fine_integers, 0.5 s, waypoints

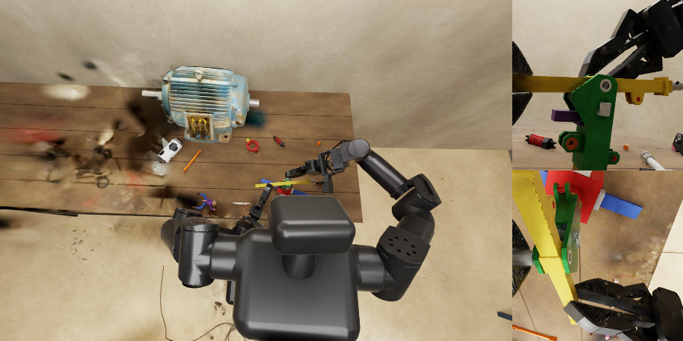R 344 -45 151, -11 72 -68, -10 68 73, 14. L 284 44 135, 93 -37 6, 2 -12 -99, 16. Camera 50 92 1179, 29 2 -96, 8 -100 0
34445,-4466,15149,2146,-28165,-12211,1378,28357,4388,13482,-10557,13946,-15968,1607

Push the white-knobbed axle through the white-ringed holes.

33807,-4465,15295,2380,-29007,-10261,0,28393,4451,13470,-10444,14018,-16040,0
